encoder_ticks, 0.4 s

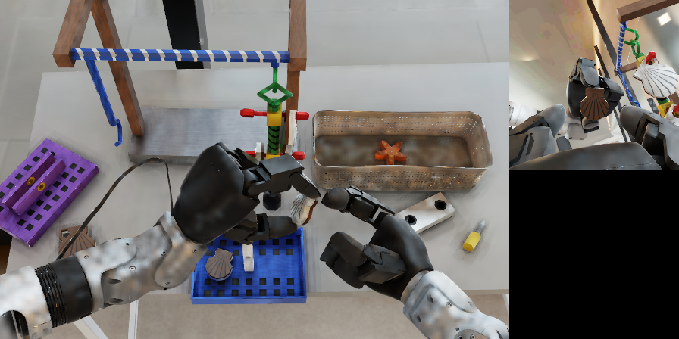R joints -30 -56 68 -6 103 -16 -6, 298 -56 156, 10 77 64, 94 14 -31, 52, tips -23 67 126, -22 128 118, -53 60 57. L joints -50 50 -73 -7 5 -7 49, 297 -17 178, 23 -83 -50, 34 -42 84, 38, tips 3 59 128, 4 105 132, 42 40 58. Camera -3 -1 702, 55 5 -83, 6 -100 -2
1705,1412,2827,1976,3221,1867,1975,52,-23,67,126,-22,128,118,-53,60,57,1482,2621,1218,1965,2104,1972,2610,38,3,59,128,4,105,132,42,40,58

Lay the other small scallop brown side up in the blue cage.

1695,1429,2824,1954,3218,1872,1936,50,-23,68,126,-22,127,118,-53,60,56,1482,2621,1218,1965,2104,1972,2610,0,3,59,128,4,106,132,42,40,58
